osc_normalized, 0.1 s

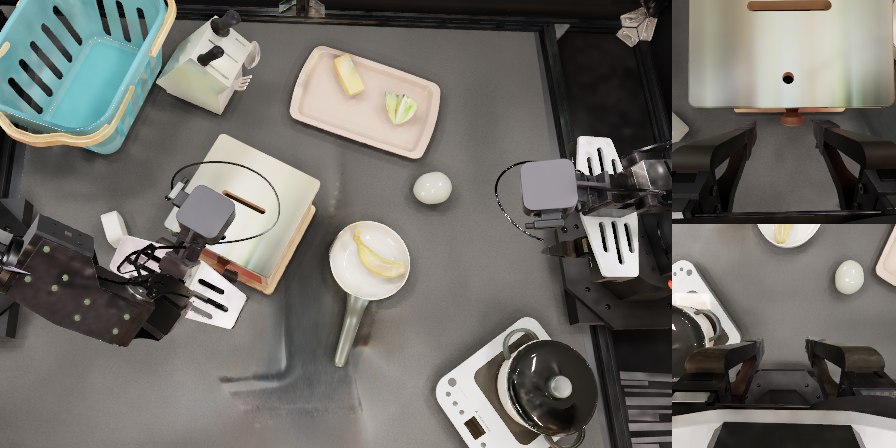R -5 -274 183, 1 19 -98, 100 2 2, 37. L -22 131 89, 38 -19 -90, -47 -88 -1, 46. Camera -183 40 781, 30 -10 -95, -4 -99 10

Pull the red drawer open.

[0.015, 0.004, 0.001, -0.011, -0.002, -0.006, -0.49, -0.001, -0.008, -0.014, -0.004, -0.001, 0.003, -0.77]
